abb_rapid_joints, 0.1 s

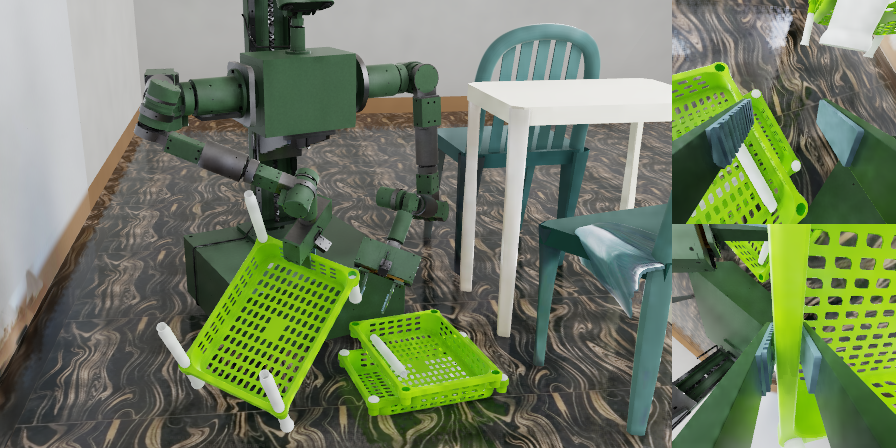R joints -1 72 -21 -77 127 74 13, 377 -158 400, -46 23 -86, 46 -76 -45, 19. L joints -95 -89 146 -110 -7 70 -22, 410 -2 264, 32 -58 -75, -65 -71 27, 60. Camera 1907 -905 1111, -83 44 -34, 47 88 0
T_ROB_R: MoveAbsJ [-0.7,72.3,-21.5,-76.9,126.5,74.1,13.2], vmax, fine, tool0;
T_ROB_R: g_MoveTo 19.5;
T_ROB_L: MoveAbsJ [-95.4,-88.8,146.5,-109.8,-7.2,70.2,-22.1], vmax, fine, tool0;
T_ROB_L: g_MoveTo 59.6;

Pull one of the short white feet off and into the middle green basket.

T_ROB_R: g_MoveTo 0.0;
T_ROB_L: MoveAbsJ [-93.6,-87.3,145.4,-111.7,-10.6,63.0,-14.6], vmax, fine, tool0;
T_ROB_L: g_MoveTo 59.7;
